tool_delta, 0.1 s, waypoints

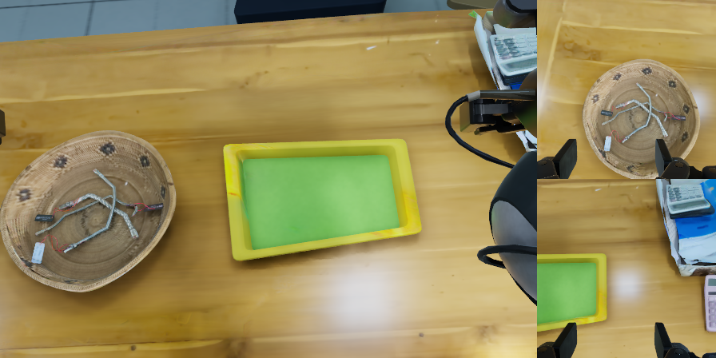R 236 501 366, 3 88 47, 100 -2 -3, 69. L -374 499 368, -5 91 41, 99 0 11, 70. Camera 848, -5 85 52, 100 6 0

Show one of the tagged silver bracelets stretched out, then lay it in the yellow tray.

R487412534501499502490 L514506542503492492488
